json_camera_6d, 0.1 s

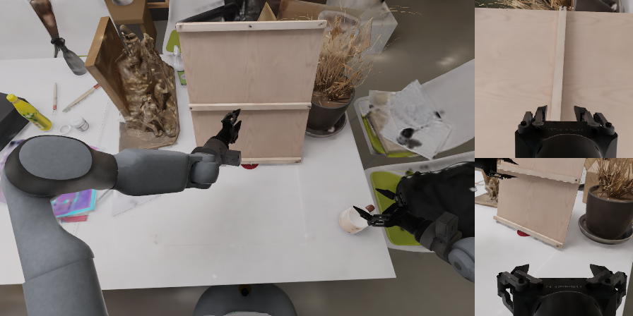R 412 127 795, -47 -37 80, 83 -50 25, 102. L 8 -151 888, 37 -62 69, 7 76 65, 48. Camera 1000, -2 -46 -89
{"right": {"position": [0.412, 0.127, 0.795], "rotation": [-0.312, -0.782, -0.540, 0.826, -0.504, 0.252], "gripper": 0.102}, "left": {"position": [0.008, -0.151, 0.888], "rotation": [0.926, 0.191, -0.325, 0.071, 0.759, 0.647], "gripper": 0.048}}

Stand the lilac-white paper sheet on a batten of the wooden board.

{"right": {"position": [0.412, 0.127, 0.795], "rotation": [-0.312, -0.781, -0.540, 0.826, -0.504, 0.252], "gripper": 0.102}, "left": {"position": [-0.020, -0.131, 0.887], "rotation": [0.929, 0.114, -0.352, 0.142, 0.767, 0.625], "gripper": 0.048}}
